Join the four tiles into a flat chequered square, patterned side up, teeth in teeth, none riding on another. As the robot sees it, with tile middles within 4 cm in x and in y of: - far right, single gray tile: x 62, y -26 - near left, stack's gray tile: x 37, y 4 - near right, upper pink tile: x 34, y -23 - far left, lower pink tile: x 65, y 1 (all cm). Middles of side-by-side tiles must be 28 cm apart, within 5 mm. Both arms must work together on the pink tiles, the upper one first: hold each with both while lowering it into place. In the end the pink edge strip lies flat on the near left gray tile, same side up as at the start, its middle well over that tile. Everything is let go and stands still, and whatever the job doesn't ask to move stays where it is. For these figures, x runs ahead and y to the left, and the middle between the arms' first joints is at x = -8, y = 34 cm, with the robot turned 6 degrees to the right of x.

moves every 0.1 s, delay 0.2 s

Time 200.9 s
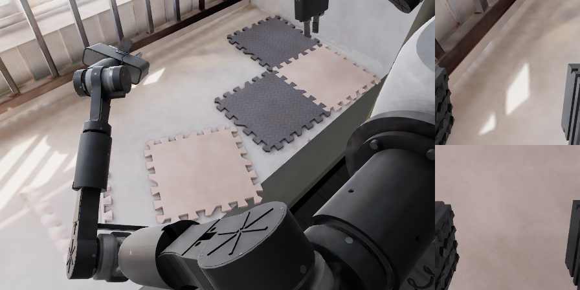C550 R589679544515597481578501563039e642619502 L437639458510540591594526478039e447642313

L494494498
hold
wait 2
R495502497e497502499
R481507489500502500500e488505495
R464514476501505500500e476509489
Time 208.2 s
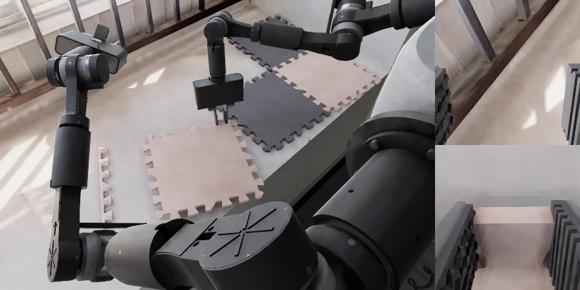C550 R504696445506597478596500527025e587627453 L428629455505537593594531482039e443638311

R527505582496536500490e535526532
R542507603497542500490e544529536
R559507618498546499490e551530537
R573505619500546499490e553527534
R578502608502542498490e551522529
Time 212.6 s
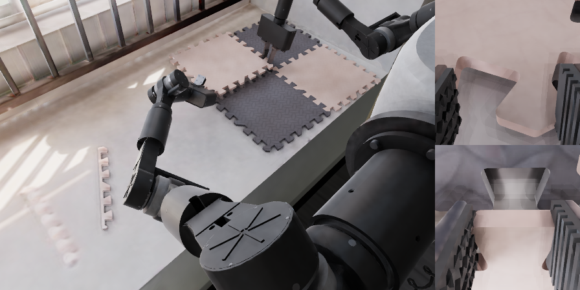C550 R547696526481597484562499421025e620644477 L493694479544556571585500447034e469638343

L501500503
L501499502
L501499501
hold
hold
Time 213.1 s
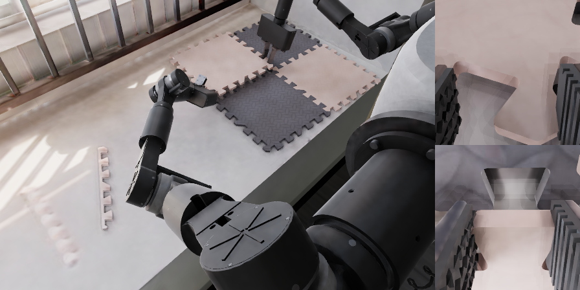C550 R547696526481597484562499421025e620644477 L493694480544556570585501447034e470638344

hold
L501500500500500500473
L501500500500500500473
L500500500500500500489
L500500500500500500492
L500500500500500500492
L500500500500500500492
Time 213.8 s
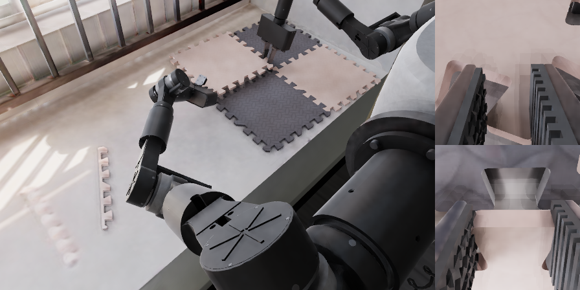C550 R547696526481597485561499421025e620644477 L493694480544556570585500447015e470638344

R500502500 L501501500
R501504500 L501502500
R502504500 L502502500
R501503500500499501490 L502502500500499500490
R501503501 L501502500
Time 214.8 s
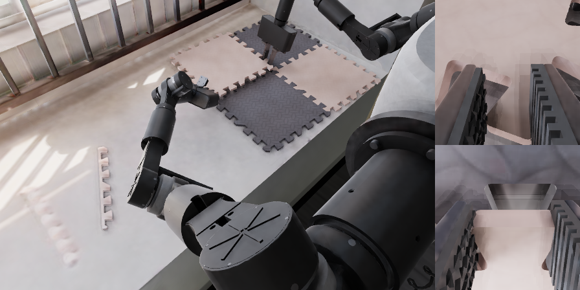C550 R548698526480597485562500422025e621645477 L495696480543556571585501448015e470639344

R500503499 L500503500
R500503499 L500502500
R499502499 L500502500
R499502499500499500490 L500502500
R499502499 L501503500
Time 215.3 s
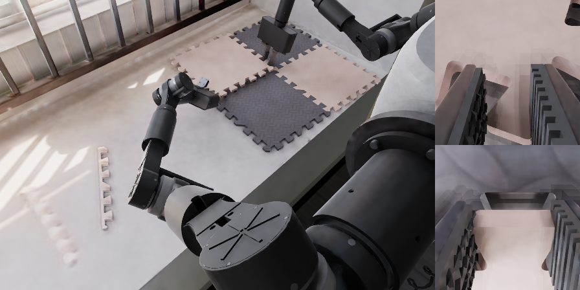C550 R548699526480597485562501422025e621645477 L495696480543556571585502448015e471639344

R499502499 L501502500
R500502499 L501501501
L500501501
hold
hold
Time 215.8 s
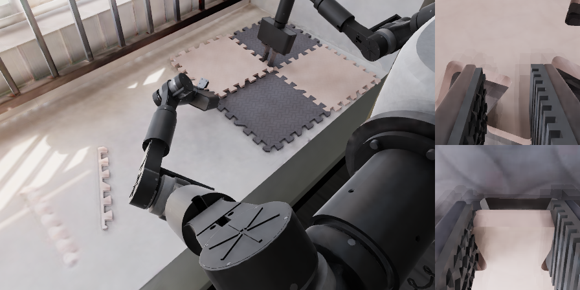C550 R548700526480597485563500422025e621645477 L495697480543556571585502448015e471640344

hold
L501500499500499499490
R500501499 L502500499
R500500499 L501502498
R500500499 L501501498
L500500499
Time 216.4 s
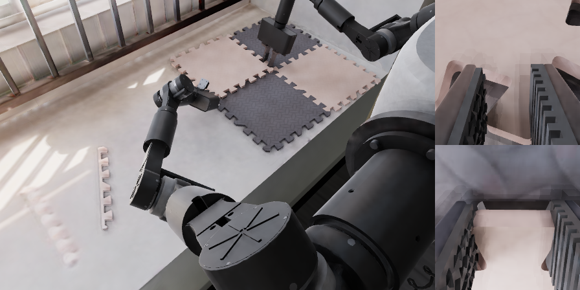C550 R548701526481597485563500422025e621645477 L495698480542556571585502448015e471640344

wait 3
R500501500500500499490 L500501500
R500501501 L501502500
R500501501 L500503500
R500501502 L501502500500499499490
hold
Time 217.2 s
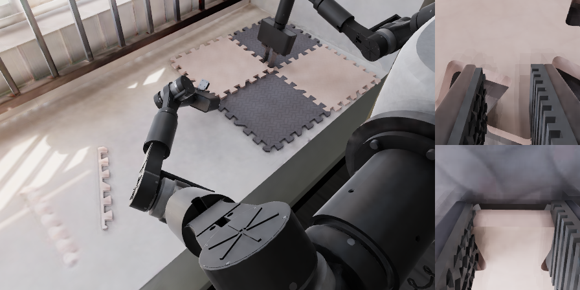C550 R548701526481597484564500423025e621645477 L495698479542556571586501448015e471641343

R500501500 L501502500
R500501499 L499502500
R500502499 L499503500
R499502499 L500503500
hold
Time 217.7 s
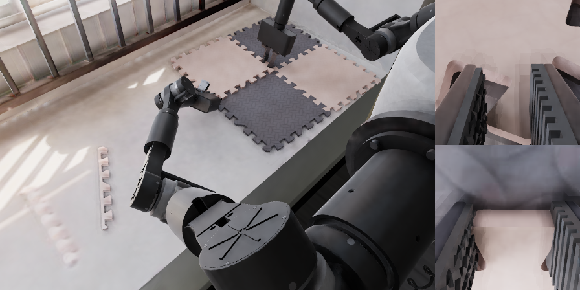C550 R548702526481597485564500423025e621645477 L495699480542555572586501449015e471641343

hold
hold
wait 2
R500501499500500500515 L500500500500500500514
R500501499500500500515 L500500500500500500513
R500500500499500500510 L501500500500500500506
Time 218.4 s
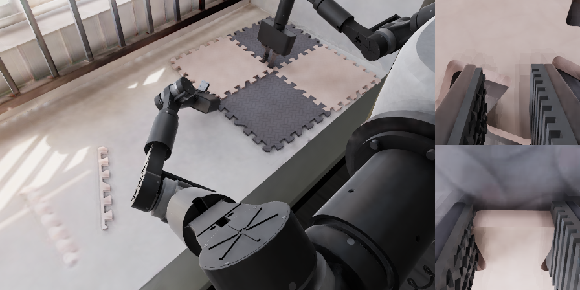C550 R548702526481597485564500423029e621645477 L495699480542555572586501449022e472641343

hold
hold
hold
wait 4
R501496501 L499498500500500500518
R502492503 L500496500500500500518
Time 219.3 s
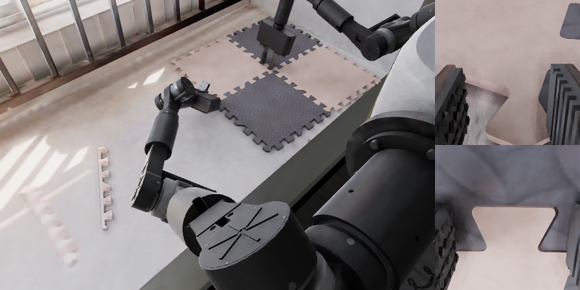C550 R547702526481597484564500423039e620645477 L495699480542555572586501449028e471641343

R501481502 L497487494500500500505
R500471501 L493479488
R499468502 L490477485
R500468502 L489477485
R500481502 L493487492e496506490
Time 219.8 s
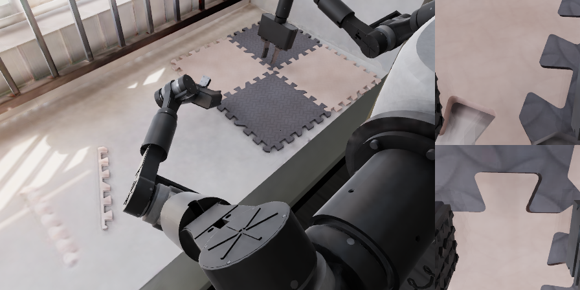C550 R548692525482597482565498424039e620643478 L496691477543554572586500449046e468642339

R499495502 L496498498e504507497
hold
hold
hold
L500499498e501503498
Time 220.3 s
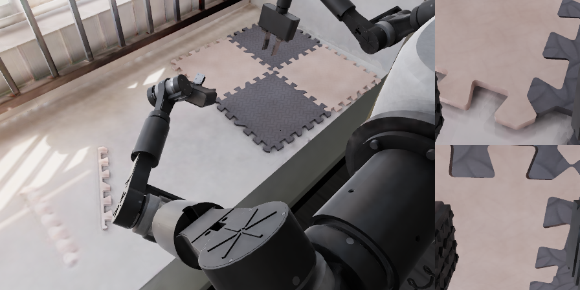C550 R548687526482597483565499424039e619641480 L492687474542555572586501449046e465644334

L497497495501498498500e503511491
L492495490503495494500e508523481
L482494483504493493500e513533471
L468496475505489492500e518539462
L453499465505485492500e522542454
L438504452504482494500e527542448
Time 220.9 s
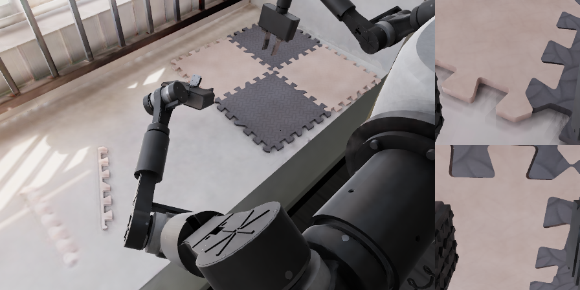C550 R548687526482597483565499424039e619641480 L486683468539546580591496458046e471655324

L423511437502479497500e532540443
L417515424500477499500e534535442
L415520410498475500500e536530440
L420522403496476502500e535523444
L431520402494478504500e533517449
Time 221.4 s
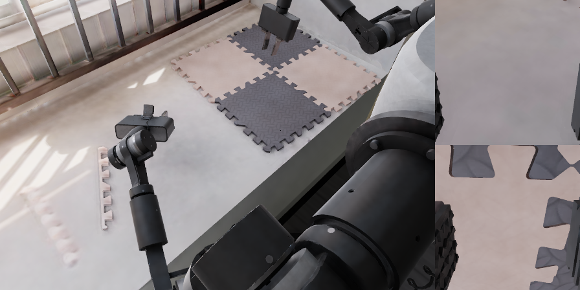C550 R548687526482597483565499424039e619641480 L446687434507542591600493496046e486674298

L445515410494481504500e529511457
L462510429495486503500e522506468
L478506456497492502500e512503480
L492503483499497501500e504501492
L498501496
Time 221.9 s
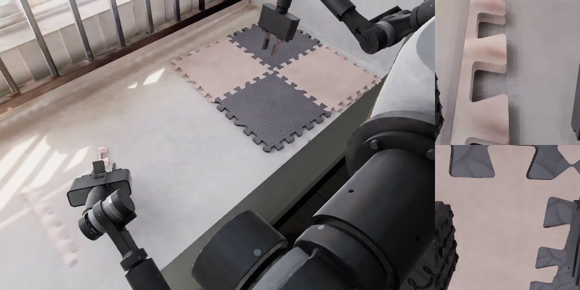C550 R548687526482597483565499424039e619641480 L421694394478549584597499526046e499680279

hold
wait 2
L499502504
L498504508
L498504509
L498503509
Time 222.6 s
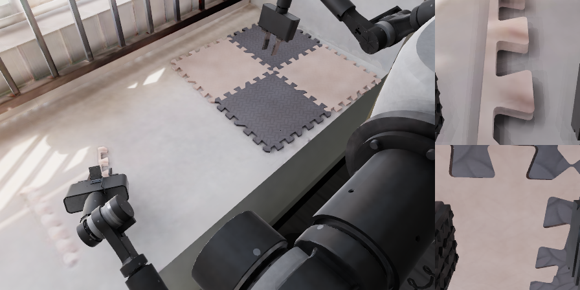C550 R548687526482597483565499424039e619641480 L420695394477550584596500526046e500680277

L498503508
L498502507
L499503507
L499502506
L499502505
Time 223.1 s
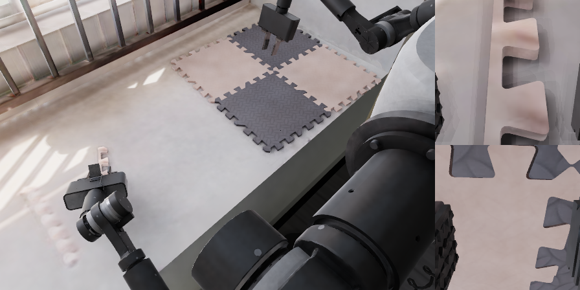C550 R548687526482597483565499424039e619641480 L418697397477550584596501526046e498680280

L499502505
L500502505
L500501505
L500500503
L500501501
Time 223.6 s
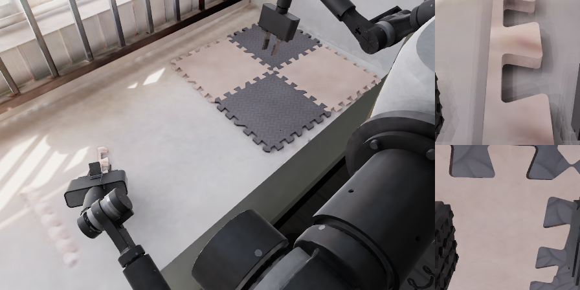C550 R548687526482597483565499424039e619641480 L418698399477550584596501526046e498680281

L500503500
L500503500
L500503500
L501502500
L501503500
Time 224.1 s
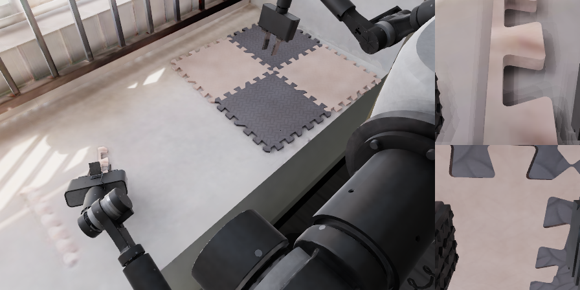C550 R548687526482597483565499424039e619641480 L417699399477550584596501526046e497680282

L500502500
L500502500
L500502500
L500503500
L501503500
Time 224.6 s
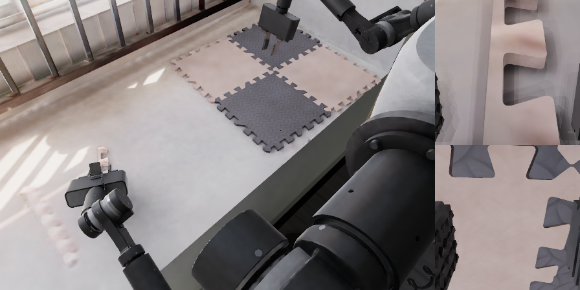C550 R548687526482597483565499424039e619641480 L417700400477549584596501526046e497680282

L501502500
L500502500
L500502500
hold
hold
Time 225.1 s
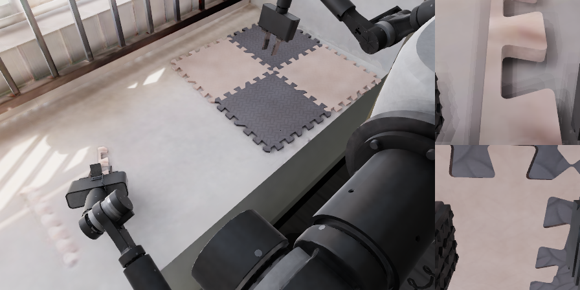C550 R548687526482597483565499424039e619641480 L417701400477549584596501526046e498680282

hold
hold
L500500500500501499469
L500500500500501499469
L499499499500500501484
L500500500500500500492
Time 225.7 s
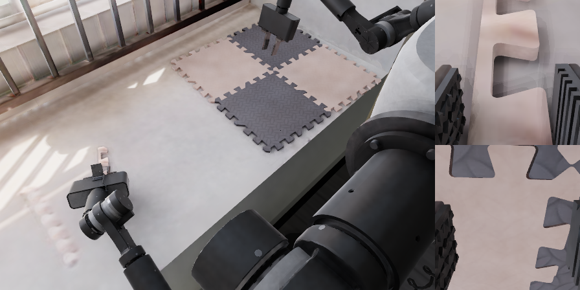C550 R548687526482597483565499424039e619641480 L418701400478549584597499526023e498680282

L501501500500500499492
L500499500500500500493
L500494501
L499490502500499501490
L499481502
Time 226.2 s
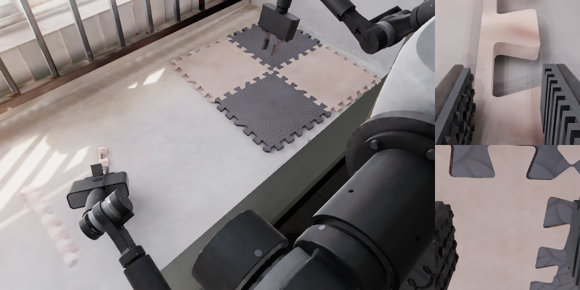C550 R548687526482597483565499424039e619641480 L418701400478550584597500526023e498680282

L501474501
L500482501
L500494501
hold
hold
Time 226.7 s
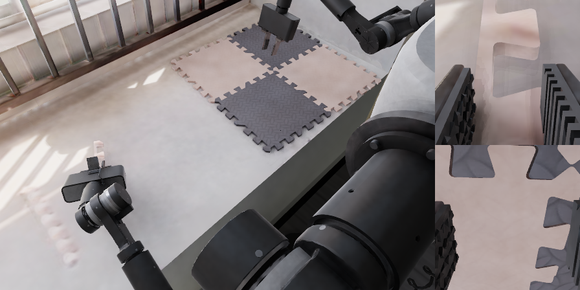C550 R548687526482597483565499424039e619641480 L417693399476550583596502526023e497679284

L506501508501501499490e499500503
L523505528502505497490e499499511
L546508553502511495490e499498523
L570507574502515494490e499496534
L591504587503519495490e499493542
L611500592503522495490e500490548
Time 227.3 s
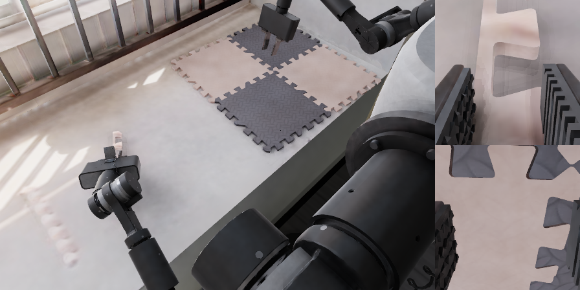C550 R548687526482597483565499424039e619641480 L435696419491549587599495513023e496678292

L625495588502524496490e501486553
L635493579502525499490e503482555
L636490566502524501490e505479554
L629491550501524503490e505477552
L617493535500522506490e506475548
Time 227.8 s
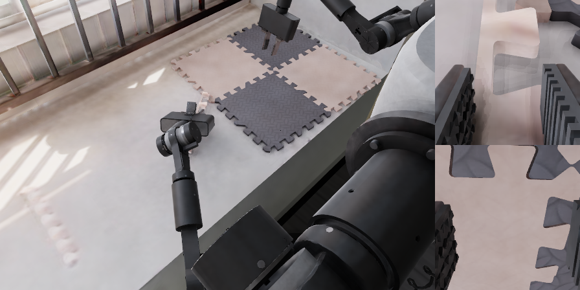C550 R548687526482597483565499424039e619641480 L500696463531545584595490470023e497671317

L599496523500518507490e507476541
L579497515501515507490e507479534
L554499508501511506490e506483524
L532498505500506503490e504489515
L512499502e502496506
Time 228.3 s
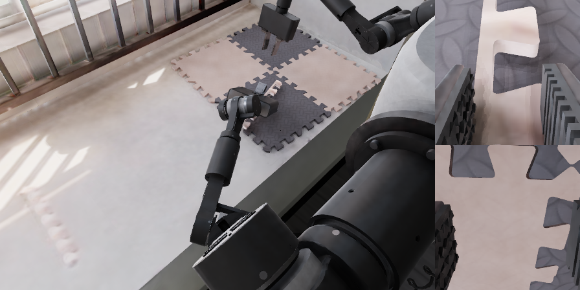C550 R548687526482597483565499424039e619641480 L547695475550549571582500442023e499661336

L502499501
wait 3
L500501500
L500503500
L500504500
L500504499
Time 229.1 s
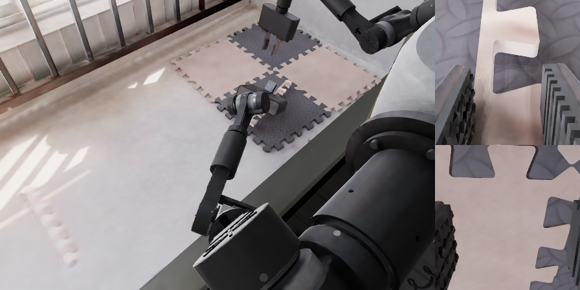C550 R548687526482597483565499424039e619641480 L550696476551550570581500441023e500659339

L500503499
L500503500
L500503500
L500503500
L500503500e495498501
